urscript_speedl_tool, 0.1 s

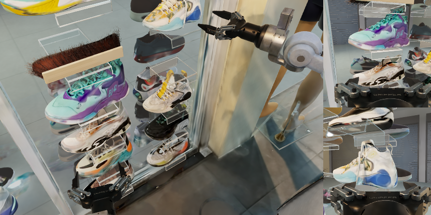R 136 373 773, -85 -5 53, 53 0 85, 103. L -167 596 379, -27 21 94, 96 0 28, 103. Camera 1294, 0 70 71, 100 0 0

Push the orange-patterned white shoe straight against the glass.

speedl(in_tool([0.016, -0.024, -0.115, 0.00, -0.01, 0.03]), a=5) # right
rq_move(0) # right
speedl(in_tool([0.000, 0.000, 0.000, 0.00, 0.00, 0.00]), a=5) # left
rq_move(0) # left
